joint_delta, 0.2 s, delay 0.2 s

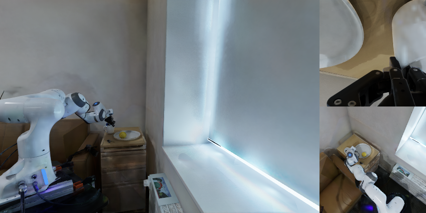R joints 49 82 -32 -47 23 164 26, 784 494 133, 65 18 -74, -16 98 10, 8. Camera -204 -844 553, 79 59 -13, 60 -80 2

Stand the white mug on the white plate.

R513477505455502518490492
